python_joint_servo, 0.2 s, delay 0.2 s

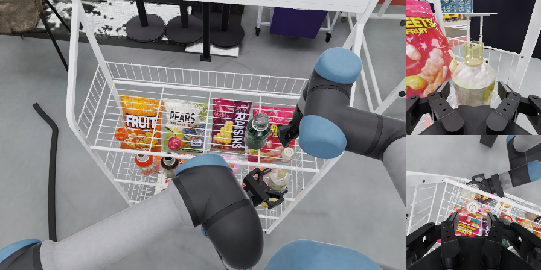R joints -191 -76 111 -124 -90 -212, 538 -216 366, -1 0 -100, -36 93 0, 48. L joints -234 0 87 -250 -84 -2, 540 -230 53, 64 -71 -30, -74 -67 0, 80. Camera 145 -27 1071, 47 7 -88, 14 -99 -1
right.servo_j([-3.326, -1.327, 1.937, -2.172, -1.572, -3.692])
right.gripper.move(0.048)
left.servo_j([-4.090, 0.004, 1.523, -4.362, -1.465, -0.035])
left.gripper.move(0.080)

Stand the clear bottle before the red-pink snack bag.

right.servo_j([-3.324, -1.363, 1.901, -2.110, -1.571, -3.691])
left.servo_j([-4.099, -0.061, 1.649, -4.425, -1.452, -0.039])
